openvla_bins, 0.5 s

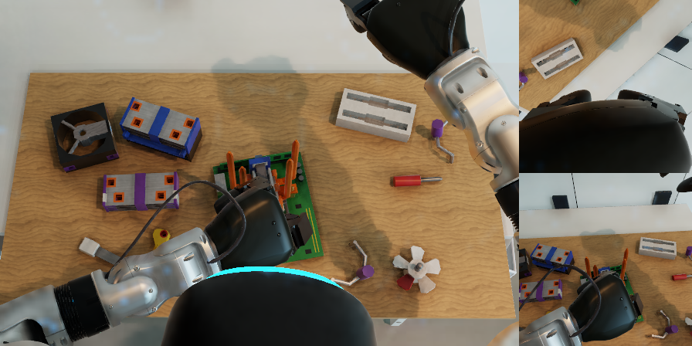R 128 -150 719, -21 -3 98, -74 -65 -18, 27, tips -30 66 135, -29 100 127, -56 40 57. L 9 62 809, 10 -13 99, 98 -17 -12, 15, tips 0 72 130, 3 93 132, 43 42 57. Camera 859, -1 -38 -92

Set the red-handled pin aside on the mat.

128 129 129 127 129 130 94 128 128 128 128 128 128 128 128 128 128 128 128 128 128 128 55 128 128 128 128 128 128 128 128 128
